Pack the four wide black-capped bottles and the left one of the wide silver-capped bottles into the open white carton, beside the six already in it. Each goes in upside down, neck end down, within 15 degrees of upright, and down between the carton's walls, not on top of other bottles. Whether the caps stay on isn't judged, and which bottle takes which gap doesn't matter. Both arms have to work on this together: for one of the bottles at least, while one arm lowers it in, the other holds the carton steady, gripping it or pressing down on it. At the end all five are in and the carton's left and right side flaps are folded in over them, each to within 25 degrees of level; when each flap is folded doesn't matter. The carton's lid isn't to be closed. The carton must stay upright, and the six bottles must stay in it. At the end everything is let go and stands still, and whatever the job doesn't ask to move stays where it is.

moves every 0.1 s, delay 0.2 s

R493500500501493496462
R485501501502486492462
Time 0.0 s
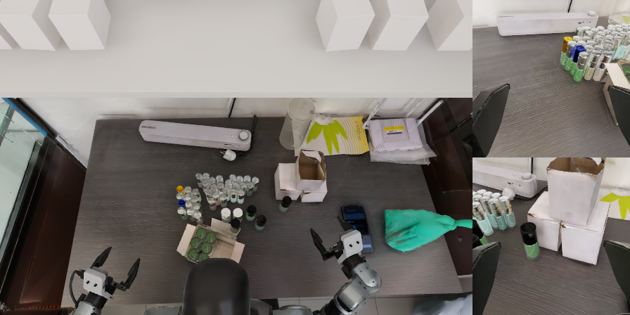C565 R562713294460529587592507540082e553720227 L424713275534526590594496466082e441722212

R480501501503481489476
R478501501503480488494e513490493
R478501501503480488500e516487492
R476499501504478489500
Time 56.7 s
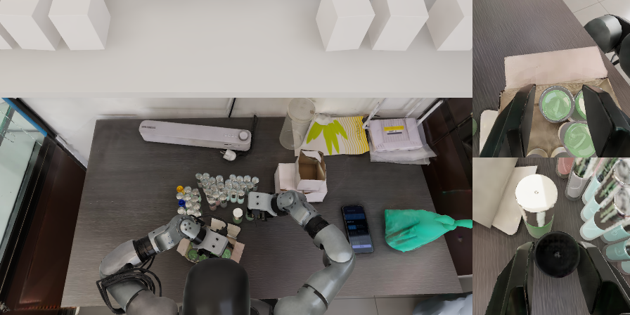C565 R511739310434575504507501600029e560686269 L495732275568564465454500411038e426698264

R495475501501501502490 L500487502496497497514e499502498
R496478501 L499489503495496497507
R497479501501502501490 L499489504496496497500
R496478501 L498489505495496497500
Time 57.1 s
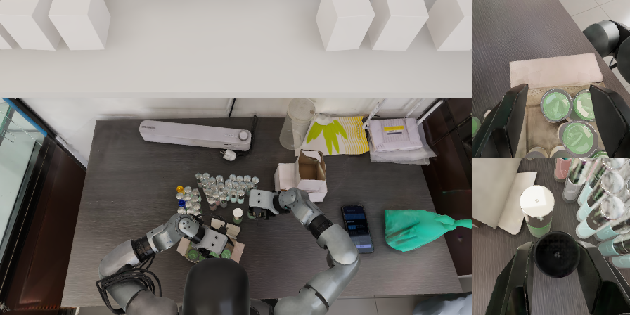C565 R511733309435576504508501600029e561682269 L495729275569563465456499410051e425697264

R496478501500502502490 L499489504495496497500
R497478501e503496497 L498490504495496497500
R497484501 L499493503497497498500
R497470502502503501490 L498485506493494495500
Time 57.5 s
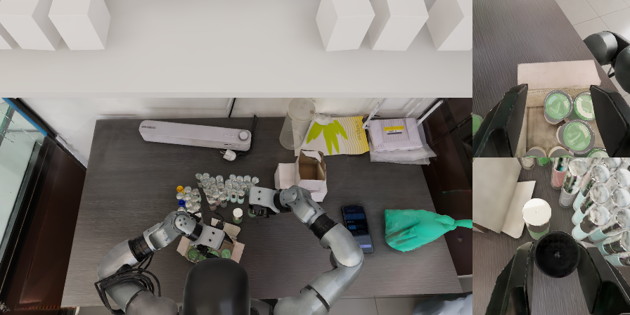C565 R511727310435576506511502599029e562678268 L494725277573559465459496409051e425697263

R499455503502505500490 L496476509488490492500
R495459497508502506490 L495476511484488490500
R491474491514498511490 L495481511484488490500
R489483489519495514490 L496485512484488490500
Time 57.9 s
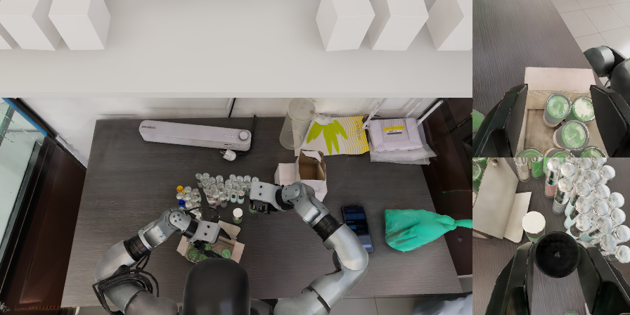C565 R511717310435575510515500599029e564675266 L493721279579551466466489406051e423696262

R485480491522493515490 L495486513484488490500
R485479491522493515490 L495486513483489489500
R486479491523493514490 L494486513483490489500
R487480491523493514490 L494485513483490489500
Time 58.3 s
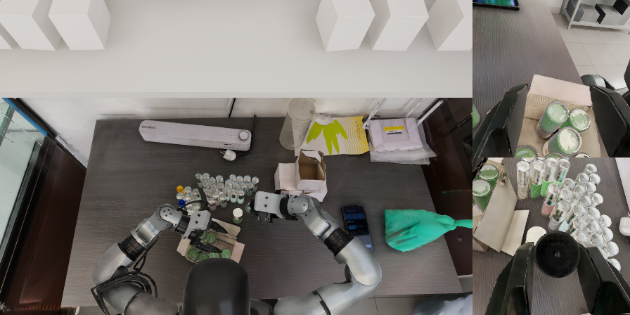C565 R510713306425563521514484598029e569675259 L492716282588535469478474406051e422697260

R487480491523493514490 L495485513482491489500
R488480490523493514490 L495485513482491489500
R489480490523493514490 L495485513482492489500
R490480489523493514490e504514491 L494485512482492488500e503509499
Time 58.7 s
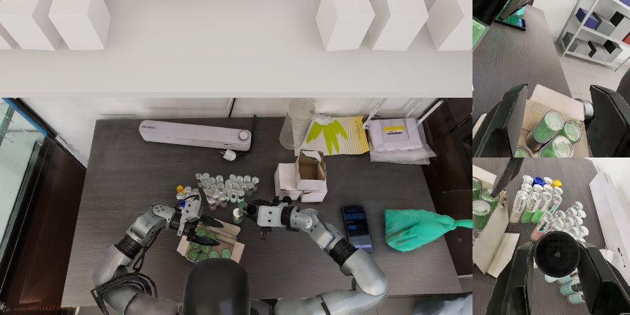C565 R507709303415545529512463592030e572676253 L490713287595519475485457411051e422698259

R491481489523494514490e503516493 L494485512481493488500e504510499
R492480490524495514490 L493485513481494488500
R491478490524494514490 L493484513482494489500
R492482488522494514490 L493485513481495488500
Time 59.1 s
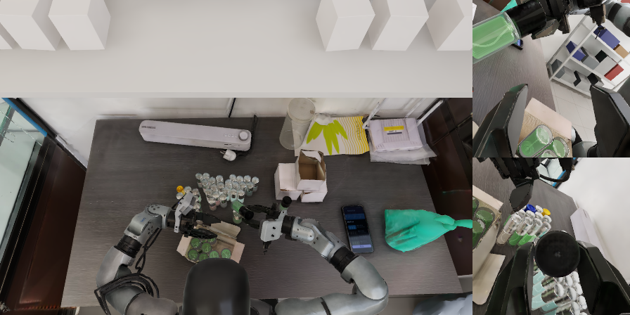C565 R504706300408523532514443581030e573681250 L488709291598502481486440421051e423701259

R493483487522494513490 L493484512481496488500
R493484487522494513490 L493485512481497487500
R494485487521494513490 L493484512482498487500
R494486487521494513490 L493484513481499487500
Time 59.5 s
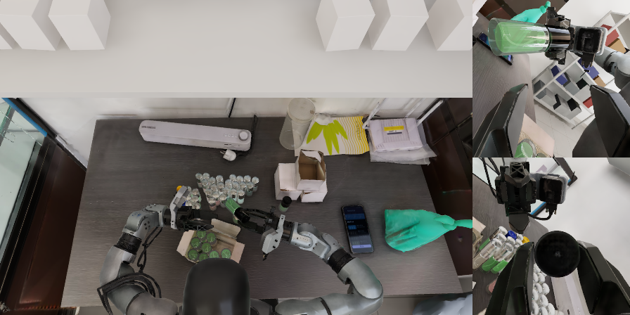C565 R501701296404500529520426565030e572687250 L486706295598486489482426435051e425702260

R495486486520495513490 L493485513481499487500
R495486486520495513490 L493486512481500487500
R496487486520495513490 L493486511481501487500
R498491490514496509490e491519500 L495489507488501491500e508505505
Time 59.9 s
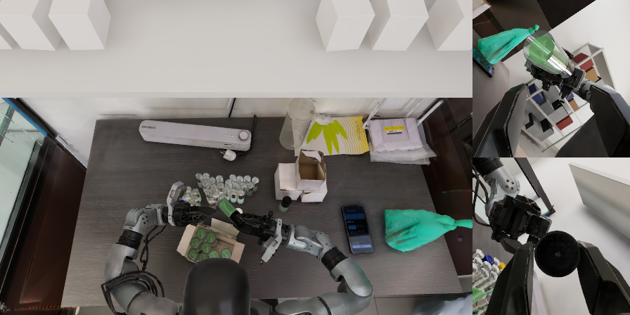C565 R498697293404479521528416547030e570695251 L484702299595471496472416453051e427703262

R500495494506498504490e495511498 L497493504494501495500e505505502
R502496497 L498495502
R501496498 L498497501
R500495497 L499496500
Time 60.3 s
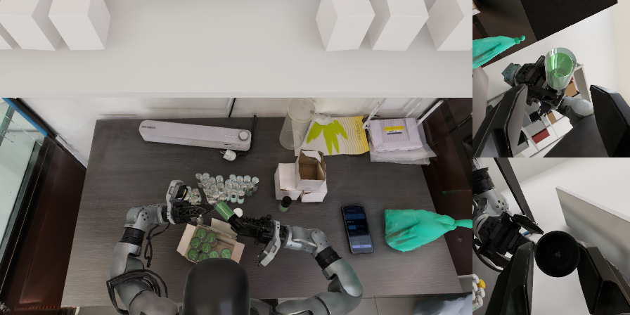C565 R497695290406469514534413535030e567701251 L482700301592462499464414465051e429705263

R500495497 L500496500
R500496498 L500497500
R500498499 L500498500
hold
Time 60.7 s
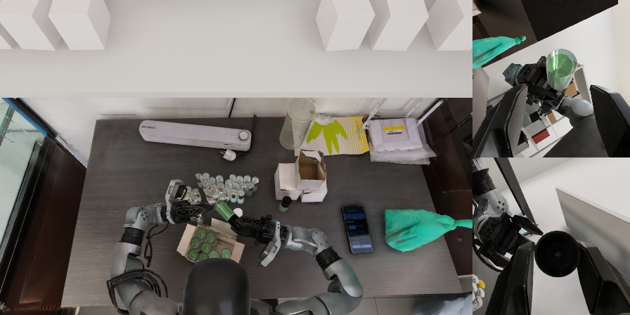C565 R498694290406469513534413535030e567701251 L482699301592462499464414465051e429705263

hold
hold
L504497500
L509494501
L512492501
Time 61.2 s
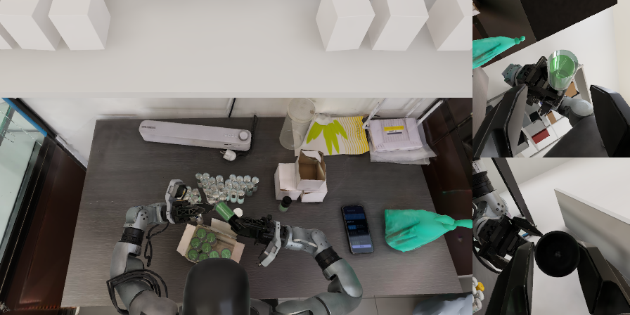C565 R498694290406468513535413535030e567701251 L482699301592461499464414464051e429705263

L513491501
L512492501e509509501
L513492501e511511501
L511493501500499500493
